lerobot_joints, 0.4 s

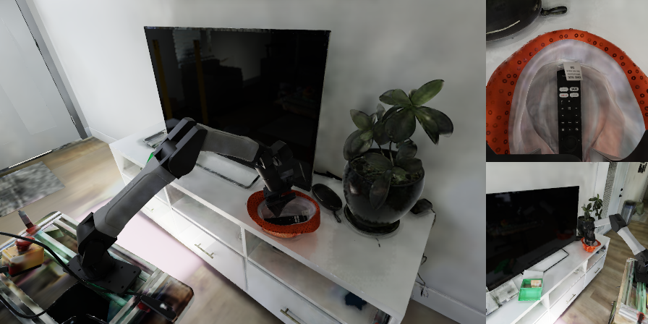R joints -36 151 119 -38 15 32, 423 -335 78, 12 -40 -91, -94 -33 3, 58. Camera -215 -507 711, 77 34 -55, 36 -93 -7
{"j1.pos": -36.1, "j2.pos": 151.0, "j3.pos": 119.1, "j4.pos": -38.0, "j5.pos": 14.7, "j6.pos": 31.7, "grip.pos": 79}

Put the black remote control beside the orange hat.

{"j1.pos": -37.8, "j2.pos": 159.6, "j3.pos": 127.7, "j4.pos": -36.9, "j5.pos": 13.1, "j6.pos": 28.6, "grip.pos": 78}
